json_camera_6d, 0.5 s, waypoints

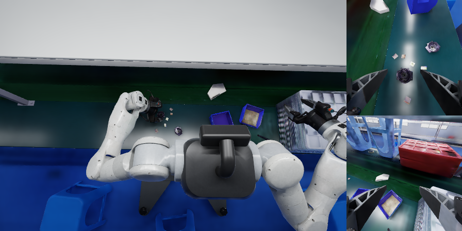R 548 -49 782, -26 -61 75, 94 -33 6, 80. L -73 -18 1014, 49 21 85, 4 96 -26, 80. Camera 1030, 1 -26 -96
{"right": {"position": [0.548, -0.049, 0.782], "rotation": [-0.207, -0.723, -0.659, 0.943, -0.328, 0.064], "gripper": 0.080}, "left": {"position": [-0.073, -0.018, 1.014], "rotation": [0.870, -0.165, -0.464, 0.044, 0.964, -0.261], "gripper": 0.080}}

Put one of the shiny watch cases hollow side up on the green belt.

{"right": {"position": [0.548, -0.049, 0.782], "rotation": [-0.207, -0.723, -0.659, 0.943, -0.328, 0.064], "gripper": 0.080}, "left": {"position": [-0.077, -0.013, 1.025], "rotation": [0.871, -0.149, -0.468, 0.023, 0.964, -0.264], "gripper": 0.067}}
